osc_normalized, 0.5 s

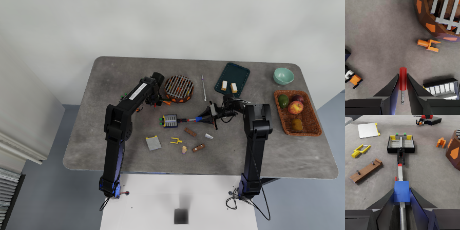R 393 -124 16, -8 87 -49, 100 8 -1, 24. L 457 130 69, 23 -4 -97, -13 -99 0, 10. Camera -126 47 979, 49 -1 -87, 1 -100 2

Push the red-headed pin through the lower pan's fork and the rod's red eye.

[0.000, 0.000, 0.000, 0.000, 0.000, 0.000, 1.00, 0.051, -0.333, -0.014, 0.010, -0.004, 0.124, 1.00]
